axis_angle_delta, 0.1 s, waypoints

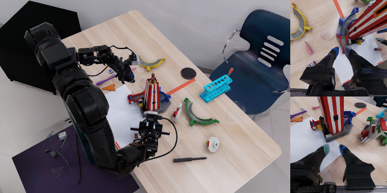R 268 -102 47, 55 67 -49, 75 -65 -5, 28. L 301 94 118, 46 -34 -82, -46 -88 11, 16. Camera -98 -572 1094, 33 47 -82, 83 -56 1

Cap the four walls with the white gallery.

right position: 0.8 -1.2 0.8; rotation: -0.81 0.52 -0.28 1.9; gripper: 2.9
left position: 0.0 0.1 0.0; rotation: -0.36 0.08 0.93 0.1; gripper: 1.7
